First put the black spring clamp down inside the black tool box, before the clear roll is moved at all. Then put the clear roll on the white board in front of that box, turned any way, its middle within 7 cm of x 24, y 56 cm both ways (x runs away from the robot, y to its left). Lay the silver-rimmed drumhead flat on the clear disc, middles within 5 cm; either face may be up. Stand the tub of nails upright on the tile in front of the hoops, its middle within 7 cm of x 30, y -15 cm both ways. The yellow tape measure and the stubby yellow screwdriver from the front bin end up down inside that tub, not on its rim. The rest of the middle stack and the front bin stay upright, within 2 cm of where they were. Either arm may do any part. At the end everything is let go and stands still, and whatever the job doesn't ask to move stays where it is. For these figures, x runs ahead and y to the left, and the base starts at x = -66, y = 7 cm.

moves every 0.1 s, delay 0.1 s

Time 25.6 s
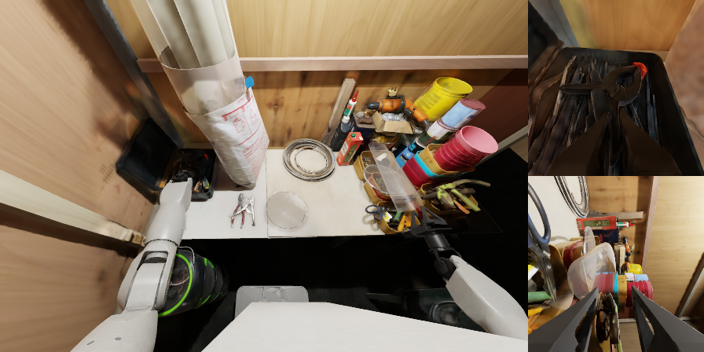C555 R663666322495498600502400498050e644613177 L400696399493558581600500509016e428637252 E500556

R506496502
R503496502
R501496502
R501496502
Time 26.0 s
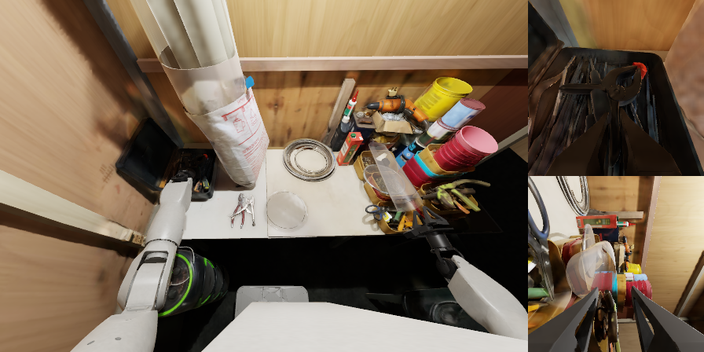C555 R664666323495498600500400498050e644612177 L400696399493558581600500509016e428637252 E500556

R501497501
R501497501
R501498501
R500498500
R500498500
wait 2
L500499500500500500529
L500499500500500500529
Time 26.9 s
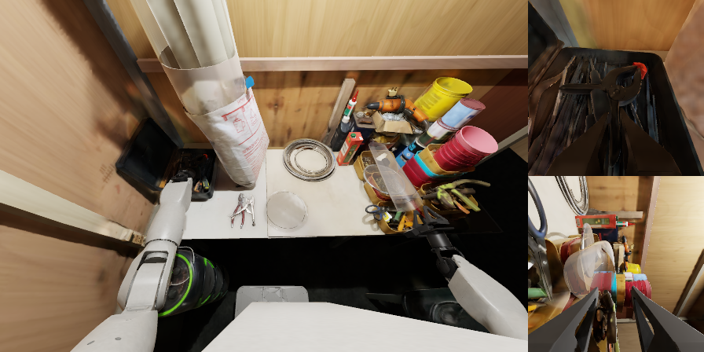C555 R665665323495497600500400497050e644612178 L400696399493558581600500509017e428637252 E500556

L500498500500500500525
L500498500500500500506
hold
hold
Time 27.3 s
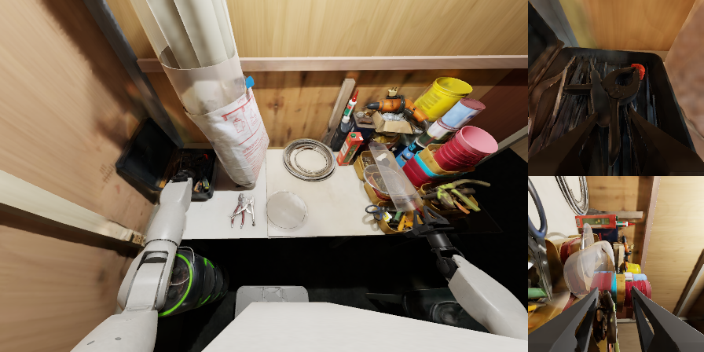C555 R665665323495497600500400497050e644612178 L400696399493558581600500509043e428637252 E500556

hold
L501485489
L502471478
L503464469
L498471462501500501500
L499475457504500501500
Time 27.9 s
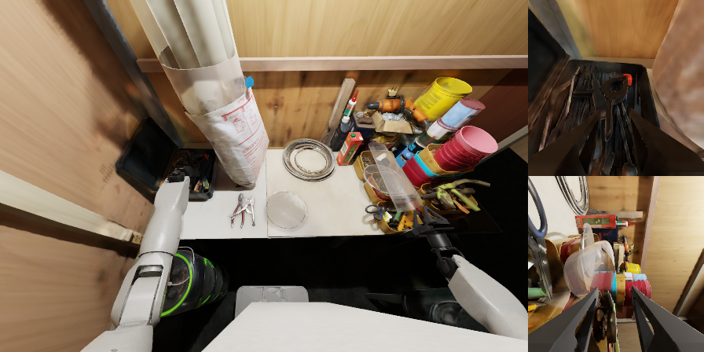C555 R665665323495497600500400497050e644612178 L402682393494556583600499507043e426640241 E500556

L501484468504500501500
L503484467505501500500
L502488476503501500500
L502475472506501501500
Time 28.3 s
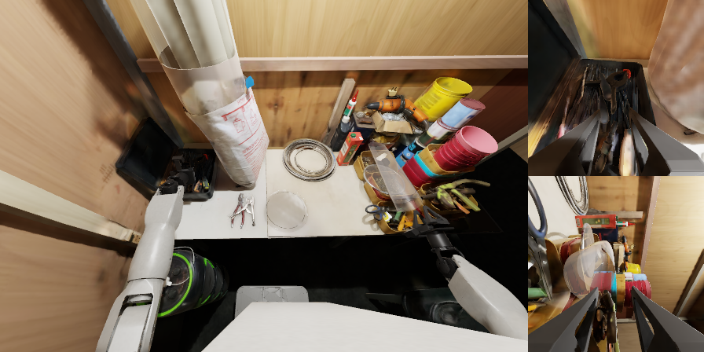C556 R665665323495497600500400497050e644612178 L402675380494551586600499507043e424643226 E500556

L500486476503500501500
L501478469506501500500
L499489476503500500500
L502480468505501501500
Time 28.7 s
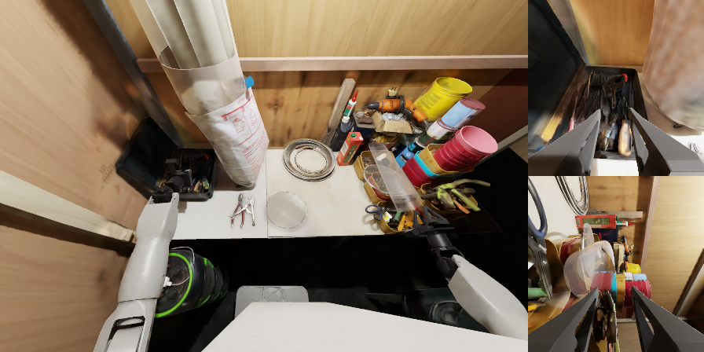C556 R665665323495497600500400497050e644612178 L403667371495544590600499506043e423644215 E500556

L501488476503501501500
L504475469506501500500
L501474460507501500500
L502478469506501500500
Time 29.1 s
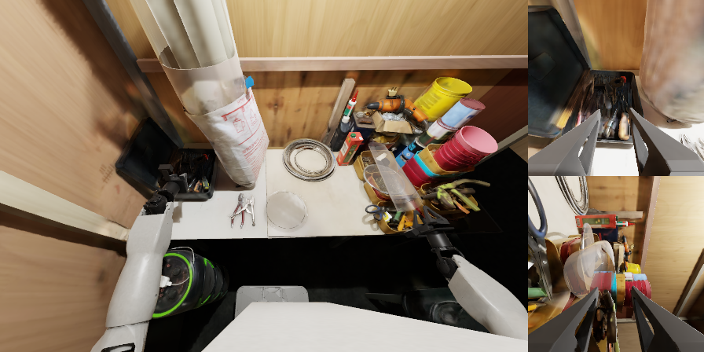C556 R665665323495497600500400497050e644612178 L403661363495540592600500505043e422644205 E500556

L504484465505502500500
L504491477
L503489488
L500502497
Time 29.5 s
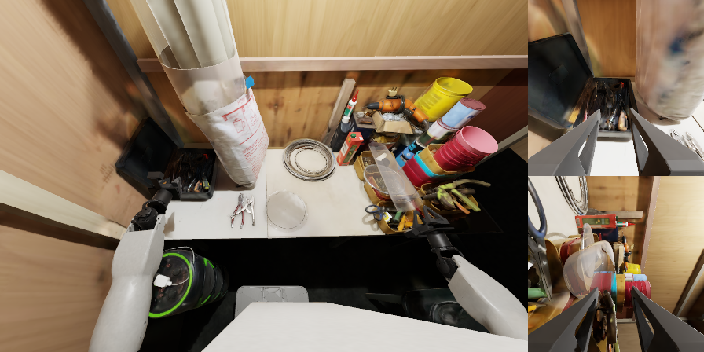C556 R665665323495497600500400497050e644612178 L403651350496530595600500504043e422642191 E500556

hold
hold
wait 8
R501499515500499500500
R502500530500498500500
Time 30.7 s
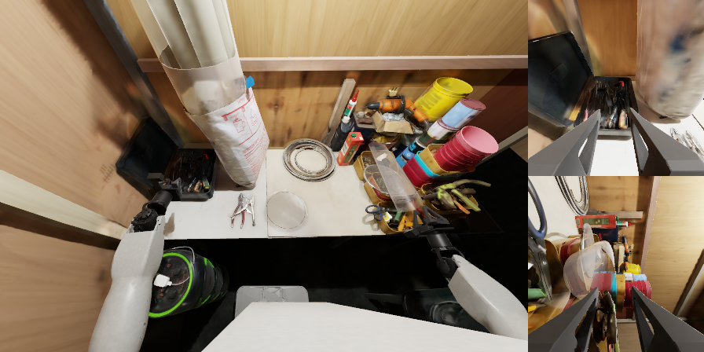C556 R665666323495497600500400497050e644613179 L403652350497531595600500504044e422642190 E500556

R503495528
R502492530
R499495532
R499499523
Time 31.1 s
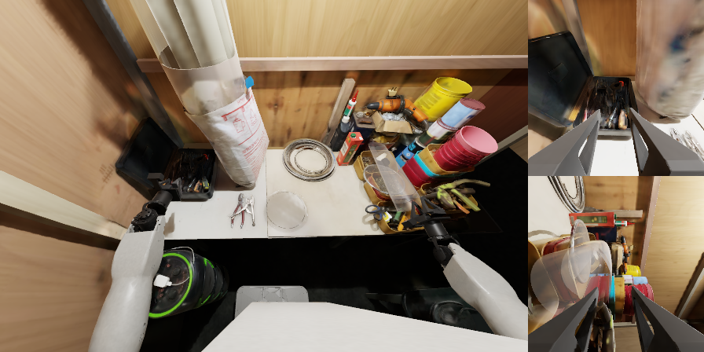C556 R666664333494496600500400496050e645615186 L403652350497531595600500504044e422642190 E500556

R498494523
R497496522
R497496523
R498497515
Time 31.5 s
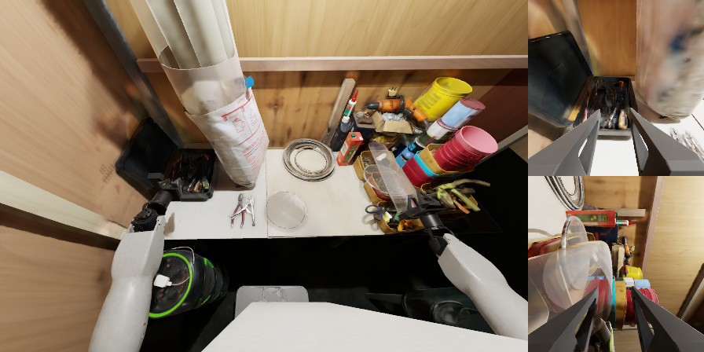C556 R666664342494497600499400496050e645618194 L403652350497531595600500504044e422642190 E500556

R498497512
R498499511
R497502510
R497498510
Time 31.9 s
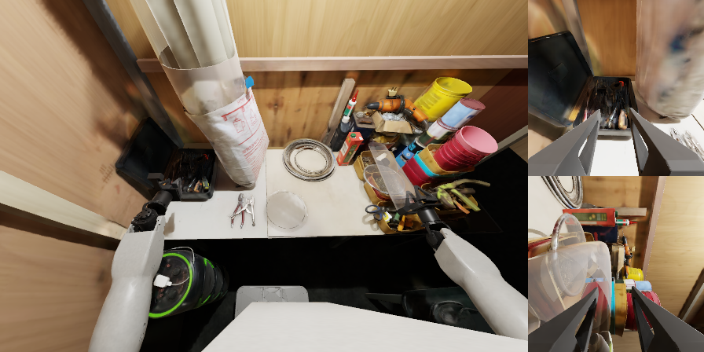C556 R666664346494496600499400496050e644619198 L403652350497531595600500504044e422642190 E500556

R498498510
R498500509
R497500508
R497500507
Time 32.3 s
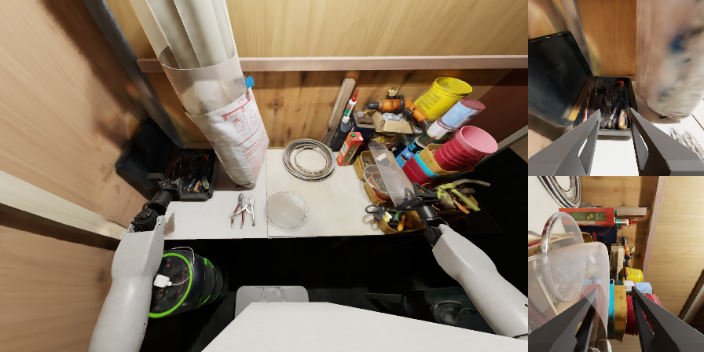C556 R666663350494496600499400496050e643620201 L403652350497531595600500504044e422642190 E500556

R498500504500499501460
R498500502500499501460
R498500501500499501464
R498500501500500500484
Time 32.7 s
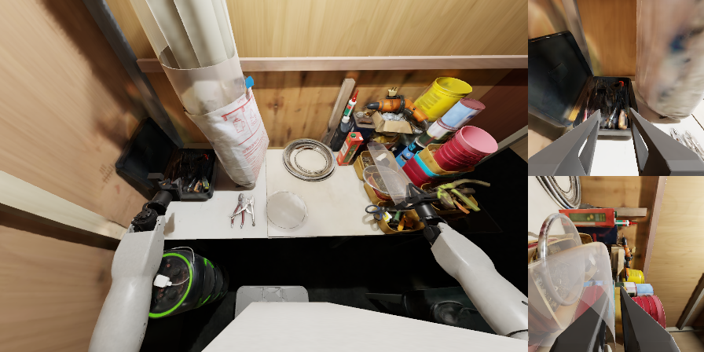C556 R665664351492497600500400497010e643621202 L403652350497531595600500504044e422642190 E500556

R500497501
R500497501
hold
hold
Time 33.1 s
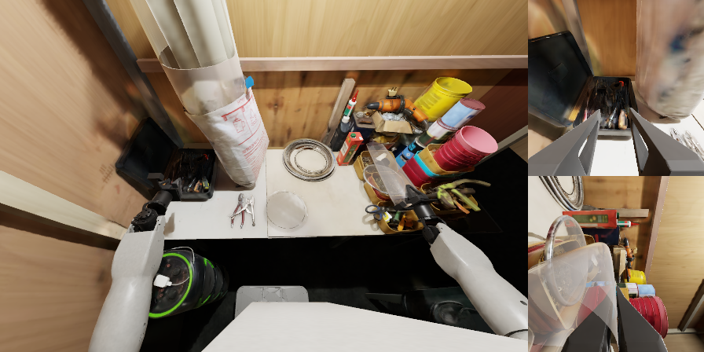C556 R665665351492497600500400497005e643621202 L403652350497531595600500504044e422642190 E500556

R499498500
hold
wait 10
R499480494503500501496
R499462488506500501496
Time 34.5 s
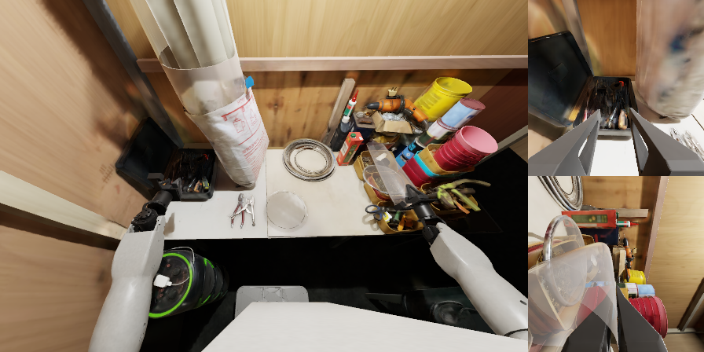C556 R665664352492497600500400497005e643620201 L403652350497531595600500504044e422642190 E500556

R497459477507500500496
R498478476504500499496
R496486470503500500496
R496488476
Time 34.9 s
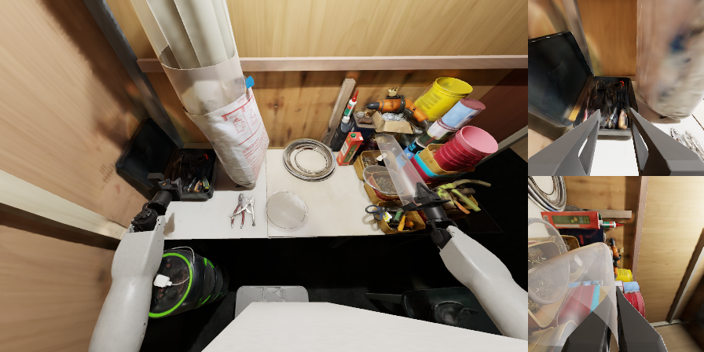C556 R664651345493488599500401488005e645617193 L403652350497531595600500504044e422642190 E500556

R490486472503500501496
R488489469504500500496
R485485466506500500496
R489496475
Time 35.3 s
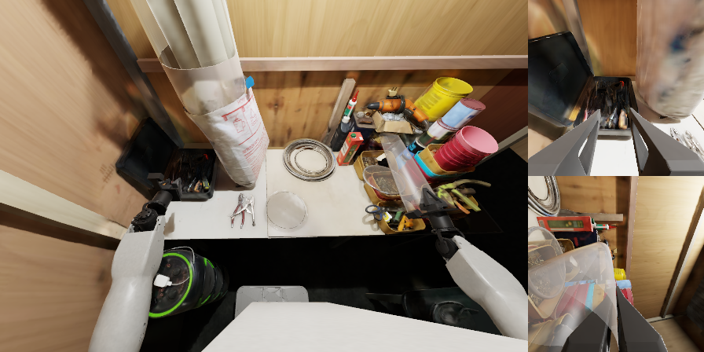C556 R660646335493482598501402482005e646613183 L403652350497531595600500504044e422642190 E500556

R480501484499495500496
R469501490498489500496
R464498491499486500496
R463497495500486499496
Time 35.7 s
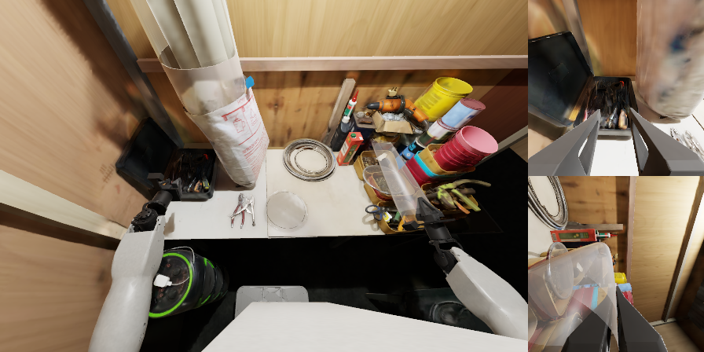C556 R651648326485484598503401484005e645611177 L403652350497531595600500504044e422642190 E500556

R465500497500488499496e500499502
R463501499500488499496e498503503
R473501499500492500496
R473501500500492501496
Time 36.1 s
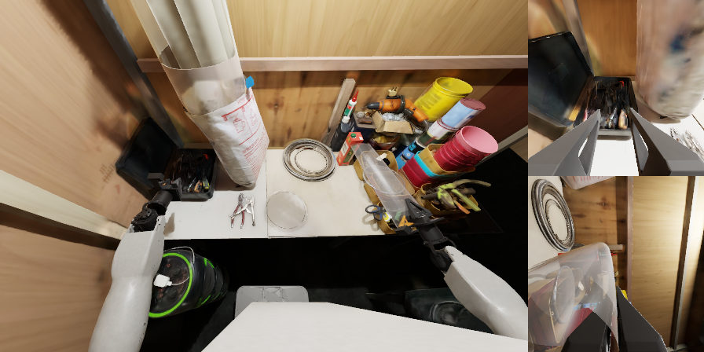C556 R638649325469485594503401485005e647610177 L403652350497531595600500504044e422642190 E500556

R468500500500490500496
R463498501500488499496
R473496502501491500496
R475496502501491500496e496506506
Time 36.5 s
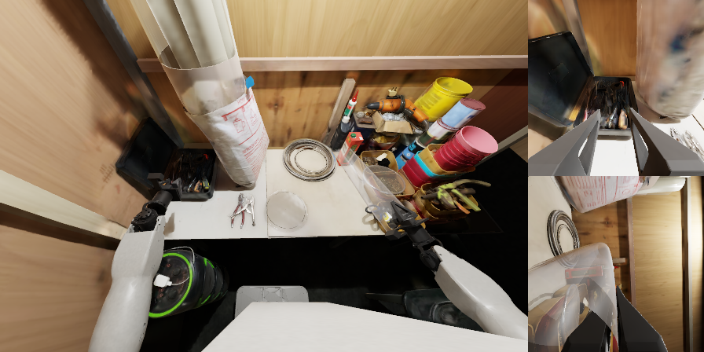C556 R627652324458486590506401487005e647610178 L403652350497531595600500504044e422642190 E500556

R469499501500490500496e495508506
R464500502500489500496
R474498502501493500496
R473499501500492500496
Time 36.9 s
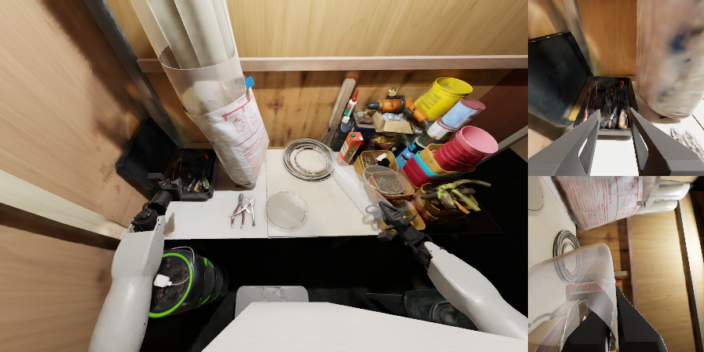C556 R613654323445487582506401489005e646613182 L403652350497531595600500504044e422642190 E500556

R470499500500490500496
R464498501501488500496
R474497502501491500496e495507509
R475496503501492500496e494508509
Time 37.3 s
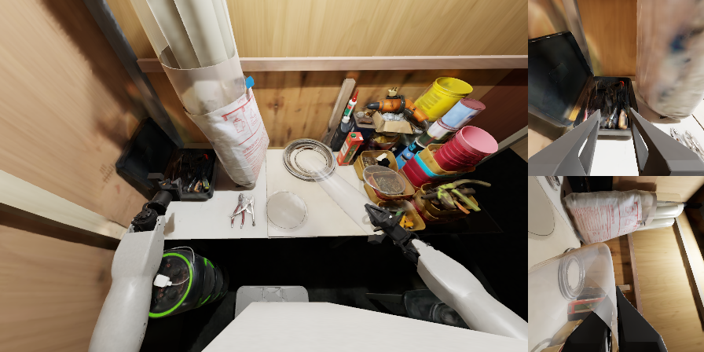C556 R601656322434488574508401491005e645615185 L403652350497531595600500504044e422642190 E500556

R471498502500491500496
R463499502500489500496
R473499501500491500496
R475497502501492500496
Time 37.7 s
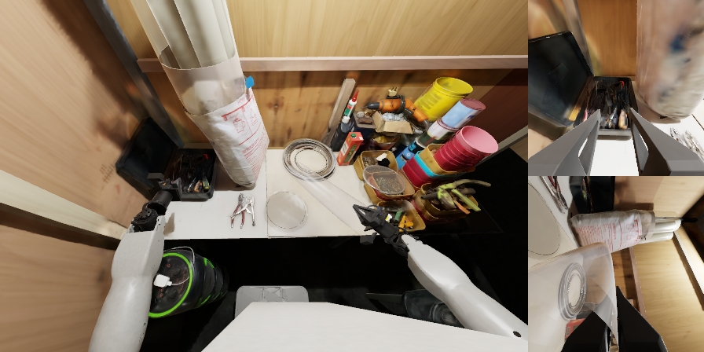C556 R589658321425489565508401493005e644617189 L403652350497531595600500504044e422642190 E500556

R471499502501491500496
R465498503501490500496
R474496502500493501496e502500517
R475497502500494500496e502500516
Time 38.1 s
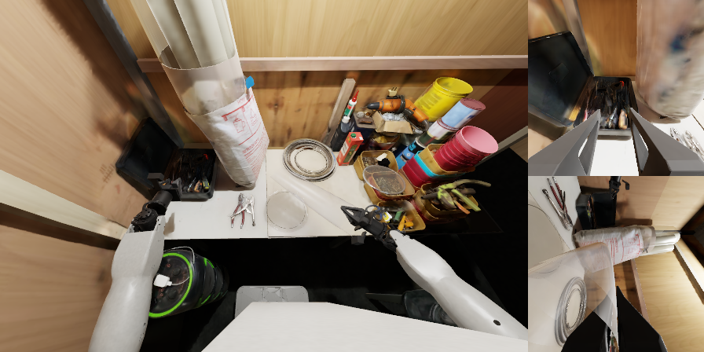C556 R577659321417489555509401494005e642620194 L403652350497531595600500504044e422642190 E500556

R470499502501494500496
R465499503502494500496
R475496504501496501496e497504514
R473498502500495501496e498502515
